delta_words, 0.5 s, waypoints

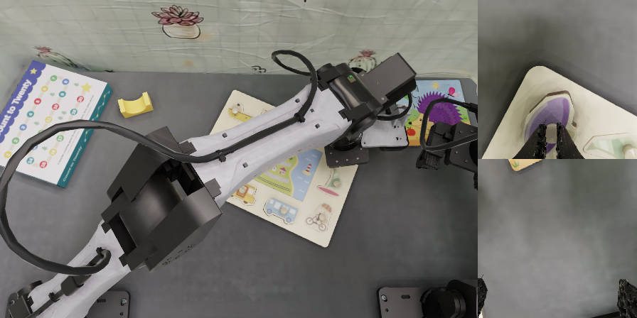R 346 519 138, -1 100 -1, 93 0 -37, 93. L 205 593 199, 34 94 2, 5 1 -100, 10. Camera 627, 1 96 29, 100 -1 0

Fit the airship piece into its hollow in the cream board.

R down 1 cw 1 open 1 L left 1 down 7 near 1 tipaway 0 open 12
